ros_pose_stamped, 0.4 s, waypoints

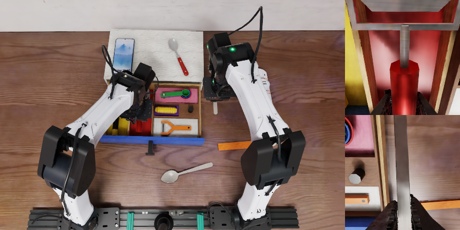R 378 -171 153, 0 0 -100, 1 -100 0, 11. L 341 88 69, -2 0 -100, -4 -100 0, 20. Camera 75 -21 866, 32 -1 -95, -1 -100 1
right_pose: {position: {x: 0.3780, y: -0.1713, z: 0.1529}, orientation: {x: -1.000, y: -0.006, z: -0.001, w: 0.002}}
right_gripper: {position: 0.0111}
left_pose: {position: {x: 0.3409, y: 0.0884, z: 0.0695}, orientation: {x: -1.000, y: 0.021, z: 0.008, w: 0.000}}
left_gripper: {position: 0.0200}

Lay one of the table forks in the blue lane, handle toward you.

right_gripper: {position: 0.0000}
left_pose: {position: {x: 0.3367, y: 0.0917, z: 0.0328}, orientation: {x: -1.000, y: 0.023, z: 0.007, w: 0.005}}
left_gripper: {position: 0.0000}
